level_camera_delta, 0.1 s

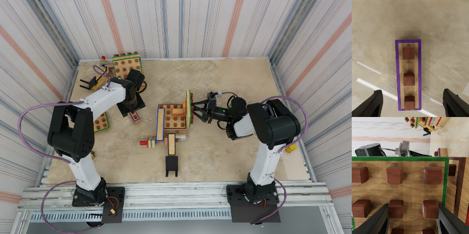R 69 716 450, -97 1 25, 1 100 2, 45. L -208 774 481, -12 96 24, 86 -2 51, 60. Camera 845, -1 87 49, 100 1 0

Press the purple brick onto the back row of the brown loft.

R500505500498499499455 L497519503499500501499
